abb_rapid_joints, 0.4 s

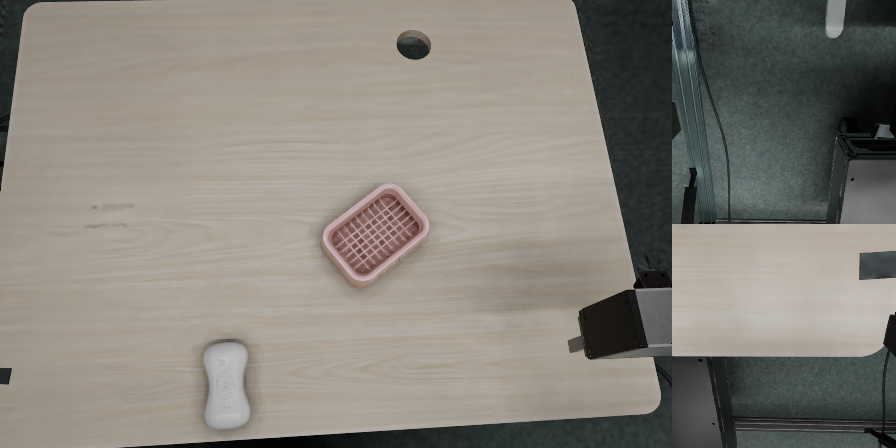R joints 119 -73 -84 -104 16 137 -2, 383 -424 110, -4 0 -100, -1 -100 0, 82. L joints -112 -87 102 -112 -10 130 -17, 475 419 129, 3 -2 -100, 1 -100 2, 82. Camera 343 -105 679, 30 -6 -95, -5 -100 5
T_ROB_R: MoveAbsJ [119.1,-73.0,-83.8,-104.4,16.2,136.8,-2.1], vmax, fine, tool0;
T_ROB_R: g_MoveTo 82.0;
T_ROB_L: MoveAbsJ [-111.8,-87.4,101.5,-111.5,-9.5,130.2,-16.9], vmax, fine, tool0;
T_ROB_L: g_MoveTo 81.8;

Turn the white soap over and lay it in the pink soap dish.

T_ROB_R: MoveAbsJ [119.2,-72.9,-83.7,-104.4,16.3,137.0,-2.2], vmax, fine, tool0;
T_ROB_L: MoveAbsJ [-112.5,-89.5,106.7,-108.8,-10.3,128.5,-22.2], vmax, fine, tool0;
